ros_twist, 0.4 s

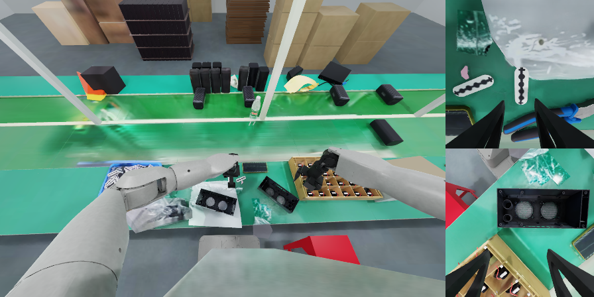R 400 -357 177, -26 22 -94, 64 77 0, 75. L 504 7 39, 1 0 -100, 0 100 0, 40. Base. Head 0 58. Camera 161 59 904, 54 0 -84, 0 -100 0

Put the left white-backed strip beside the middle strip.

right_twist: {linear: {x: 0.000, y: 0.000, z: 0.000}, angular: {x: 0.00, y: 0.00, z: 0.00}}
right_gripper: {position: 0.077}
left_twist: {linear: {x: -0.009, y: 0.002, z: -0.012}, angular: {x: -0.01, y: 0.02, z: 0.00}}
left_gripper: {position: 0.042}
cmd_vel: {linear: {x: 0.000, y: 0.000}, angular: {z: 0.000}}
head: {pan: 0.00, tilt: 0.00}
